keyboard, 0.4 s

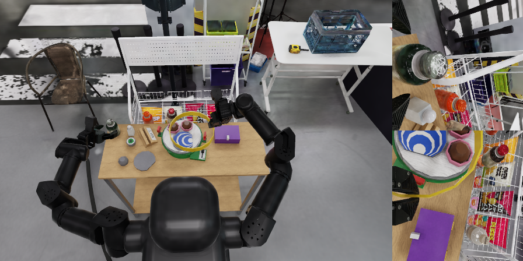R 100 1058 720, -13 94 31, 97 5 25, 4. L -492 1185 790, 27 58 77, 94 0 -33, 88. Camera 1361, 1 84 55, 100 -1 0

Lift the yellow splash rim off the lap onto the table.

R> d41 r2 s22 x4 L> a3 r18 s23
